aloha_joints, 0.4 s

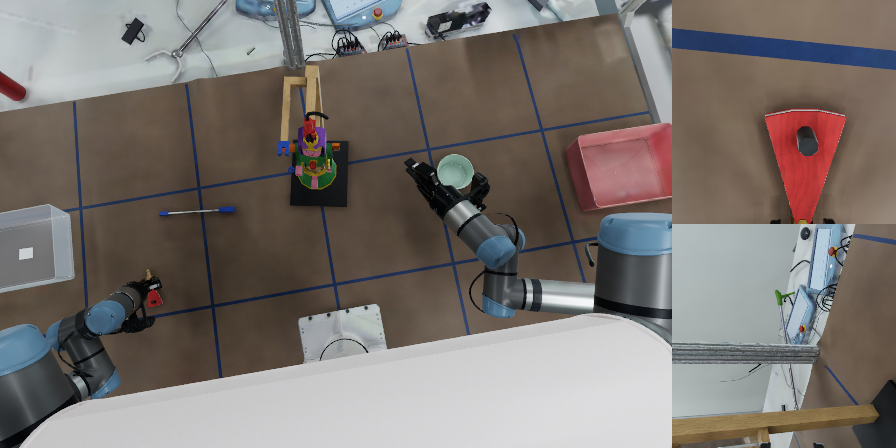R joints 19 -95 127 -32 50 127, 448 -251 342, 85 38 -36, -32 -17 -93, 31. L joints -22 -65 -105 -147 -85 100, 317 580 28, 34 4 -94, -9 100 1, 31. Camera 155 -8 1347, 18 -3 -98, -18 -98 -1
[-0.391, -1.138, -1.840, -2.558, -1.487, 1.752, 0.35, 0.338, -1.656, 2.220, -0.556, 0.870, 2.218, 0.35]

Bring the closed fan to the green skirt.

[-0.395, -1.152, -1.823, -2.562, -1.489, 1.753, 0.35, 0.338, -1.656, 2.220, -0.556, 0.870, 2.218, 0.35]
